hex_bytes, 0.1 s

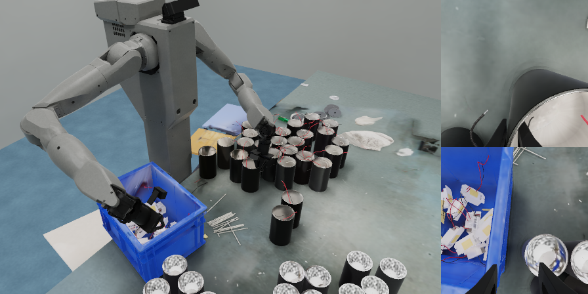R -212 882 832, 37 82 44, 75 1 -66, 35. L 190 1077 1372, -17 94 -29, -86 1 52, 9. Camera 1212, 0 56 83, 100 0 0

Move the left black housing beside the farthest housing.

8008008008008008009A281A7FA79C80B7FF7E3FFF
